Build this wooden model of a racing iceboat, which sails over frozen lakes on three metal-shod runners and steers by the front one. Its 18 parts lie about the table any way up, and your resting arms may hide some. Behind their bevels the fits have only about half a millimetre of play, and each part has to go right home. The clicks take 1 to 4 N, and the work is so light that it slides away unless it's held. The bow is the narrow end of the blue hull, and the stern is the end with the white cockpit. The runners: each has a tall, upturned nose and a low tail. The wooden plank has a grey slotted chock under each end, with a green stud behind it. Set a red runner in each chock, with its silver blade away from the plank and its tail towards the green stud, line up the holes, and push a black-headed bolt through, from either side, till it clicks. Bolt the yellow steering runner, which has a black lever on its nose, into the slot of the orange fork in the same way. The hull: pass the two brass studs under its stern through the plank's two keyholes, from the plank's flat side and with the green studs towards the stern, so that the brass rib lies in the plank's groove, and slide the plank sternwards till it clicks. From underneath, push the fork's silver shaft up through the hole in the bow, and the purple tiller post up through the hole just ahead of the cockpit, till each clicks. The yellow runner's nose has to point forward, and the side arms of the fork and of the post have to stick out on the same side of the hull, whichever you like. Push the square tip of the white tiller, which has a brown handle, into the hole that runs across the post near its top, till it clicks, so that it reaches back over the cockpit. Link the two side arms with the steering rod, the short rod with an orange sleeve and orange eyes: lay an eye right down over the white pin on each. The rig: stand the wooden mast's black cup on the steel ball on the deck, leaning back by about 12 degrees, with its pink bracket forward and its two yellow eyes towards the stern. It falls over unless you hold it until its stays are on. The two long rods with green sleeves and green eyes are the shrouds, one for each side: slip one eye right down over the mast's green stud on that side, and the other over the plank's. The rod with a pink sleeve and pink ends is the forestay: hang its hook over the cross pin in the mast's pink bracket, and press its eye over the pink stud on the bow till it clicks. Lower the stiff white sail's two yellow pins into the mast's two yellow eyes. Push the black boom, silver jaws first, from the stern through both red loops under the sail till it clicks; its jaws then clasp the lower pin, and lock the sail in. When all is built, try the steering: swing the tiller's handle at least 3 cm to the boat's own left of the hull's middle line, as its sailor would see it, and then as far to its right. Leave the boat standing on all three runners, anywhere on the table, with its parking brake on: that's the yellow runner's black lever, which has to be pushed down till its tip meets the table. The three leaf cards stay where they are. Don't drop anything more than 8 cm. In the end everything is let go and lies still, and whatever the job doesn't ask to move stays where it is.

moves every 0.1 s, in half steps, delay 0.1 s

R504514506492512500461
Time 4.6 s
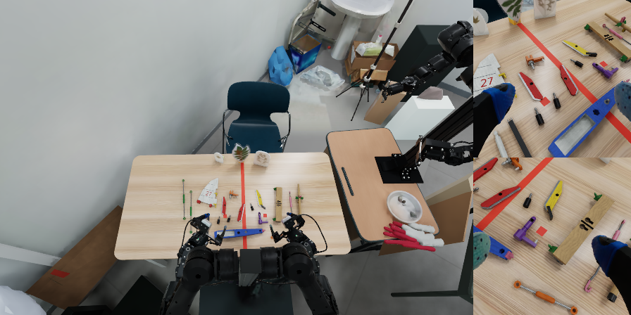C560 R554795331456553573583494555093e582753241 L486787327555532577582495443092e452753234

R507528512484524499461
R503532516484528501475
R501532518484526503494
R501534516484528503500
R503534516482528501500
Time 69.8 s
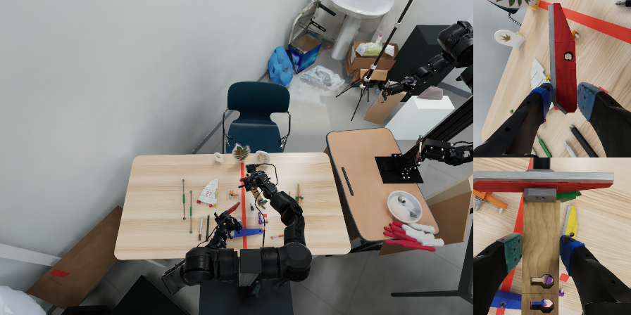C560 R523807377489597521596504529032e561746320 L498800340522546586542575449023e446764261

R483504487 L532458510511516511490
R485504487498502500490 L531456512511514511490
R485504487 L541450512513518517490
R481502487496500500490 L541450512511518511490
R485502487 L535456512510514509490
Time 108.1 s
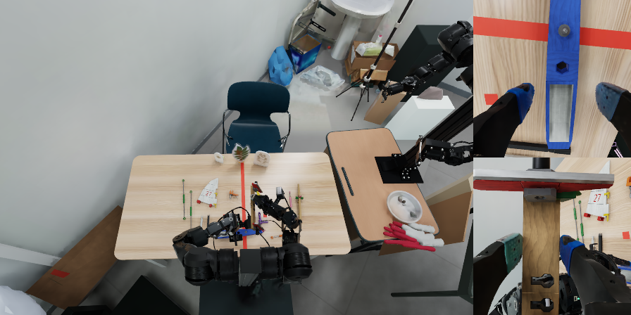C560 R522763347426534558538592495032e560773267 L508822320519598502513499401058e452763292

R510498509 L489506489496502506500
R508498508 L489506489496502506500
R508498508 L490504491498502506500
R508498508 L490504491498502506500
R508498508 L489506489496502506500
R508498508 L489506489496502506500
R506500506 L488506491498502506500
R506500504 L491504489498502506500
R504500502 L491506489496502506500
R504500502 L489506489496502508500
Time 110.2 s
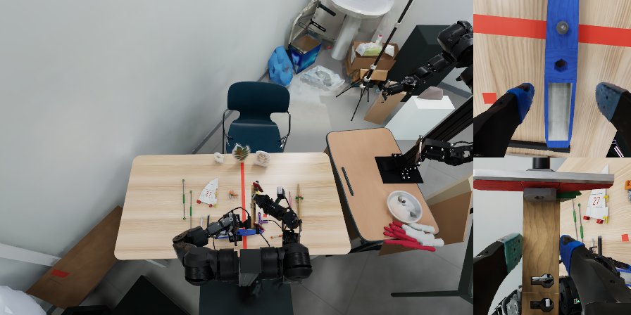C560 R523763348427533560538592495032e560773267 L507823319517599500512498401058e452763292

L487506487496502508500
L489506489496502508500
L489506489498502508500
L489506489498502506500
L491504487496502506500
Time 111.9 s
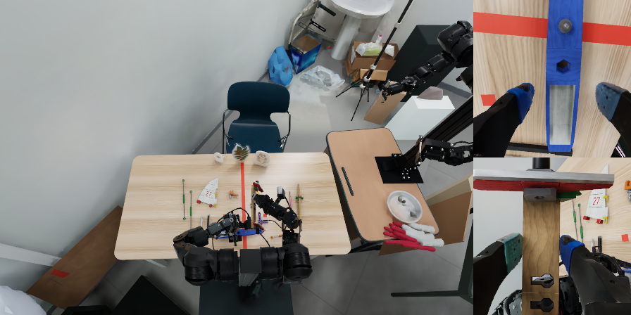C560 R523763348427533560538592495032e560773267 L507827320516599502512500401058e453764292

L491536487496504508500
L491532487496502508500
L491524487496502508500e513512485
L491518485496502508500e511512485
L491510485496500506500
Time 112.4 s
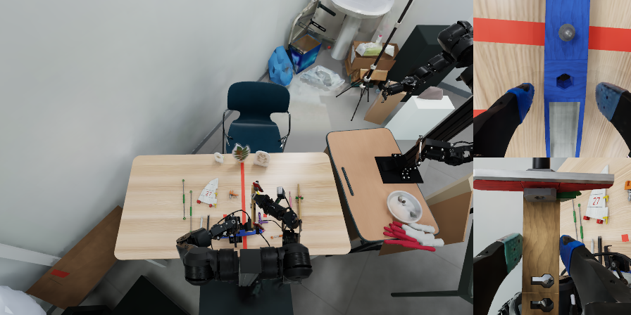C560 R523763348427533560538592495032e560773267 L508832320516599501511499401058e456765291

L489508489496500506500
L488506491496502506460
L489506489496502506460
L488504491498502506460
L490504491498502506464
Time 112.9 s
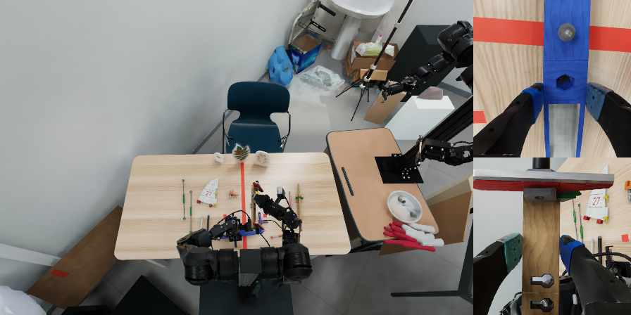C560 R523763348427533560538592495032e560773267 L507833319515599501511499401037e456766290

L491504489498500506464
L489506489496500506464
L489498489496502506490
L489492489498502506490
L492478492
L490470491496502506490
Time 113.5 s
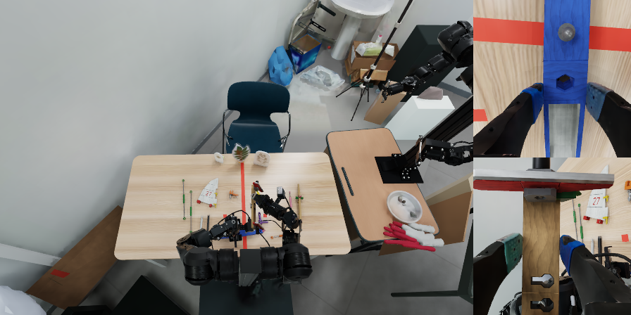C560 R523763348427533560538592495032e560773267 L507831319515599500511499401037e456766290

L490468493
L490466497
L490480495
L490494495
L488502493
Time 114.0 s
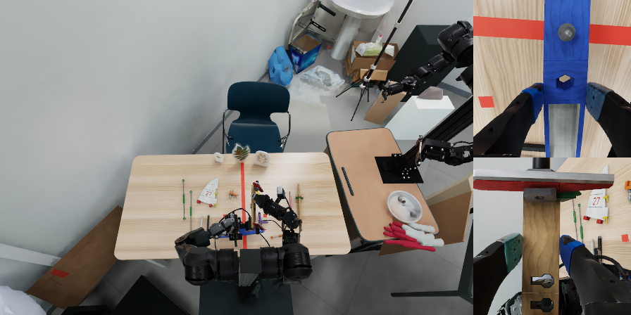C560 R523763348427533560538592495032e560773267 L508824319515599499510498401037e454765291

L488502493
L490502491
L488502493
L494502494
L492502494
L494502494
L494502496
L494502496
L494502494
L492504494
L494502496
L494502494
L494502494
L486476497500498492490
L480450499503496482490
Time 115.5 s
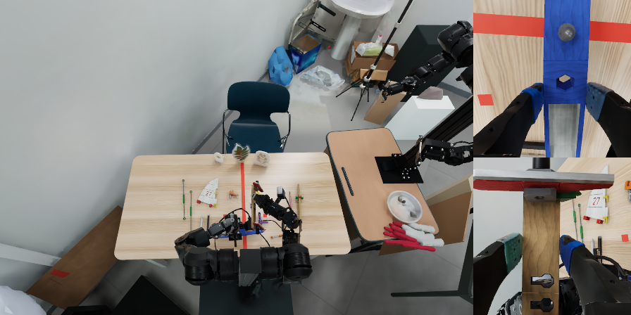C560 R523763348427533560538592495032e560773267 L507823318517599499511497401037e451763289

L474448505507494474490
L480454501508496468490
L476462495504496468490e435456471
L478462497504494466490e439450471
L476462501506494468490
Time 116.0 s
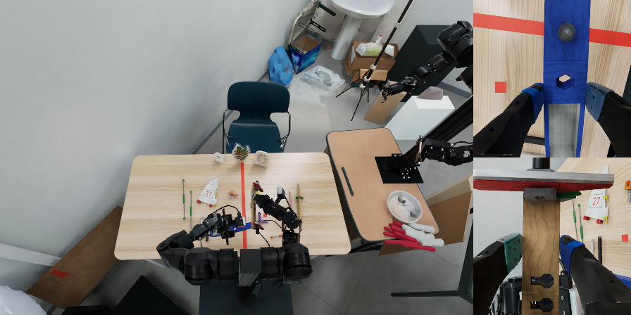C560 R523763348427533560538592495032e560773267 L502810321545589508517500401037e438755283

L478460499506494468490
L478462495504494466490
L478464495504494466490
L478466497504494468490
L478468497504494470490
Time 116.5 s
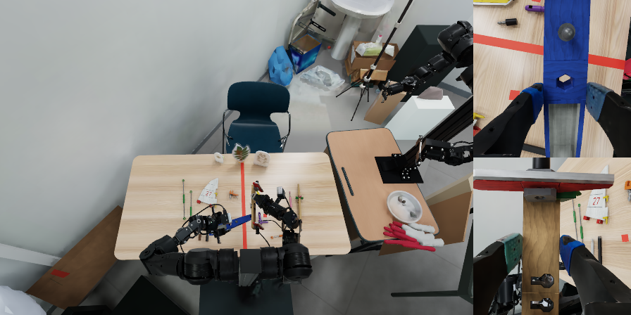C560 R523763348427533560538592495032e560773267 L499798322572568517523501403037e428744274

L478468497504494468490
L478468497504494468490e483460487
L480468497504492470490e486464491
L480470497504492470490
L484468499502492468490
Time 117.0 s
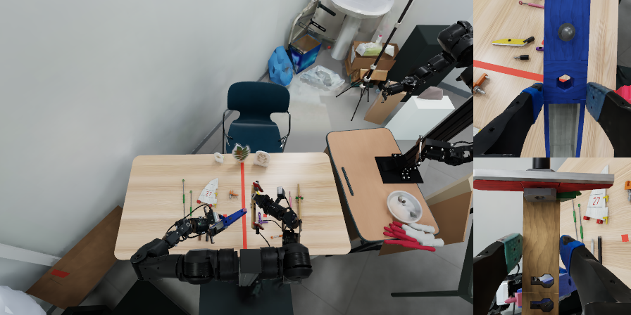C560 R523763348427533560538592495032e560773267 L496786323588539525528499404037e424736270

L482470497502494468490
L484466499504494468490
L484468497504492468490
L486468497504492468490
L488468497502492468490
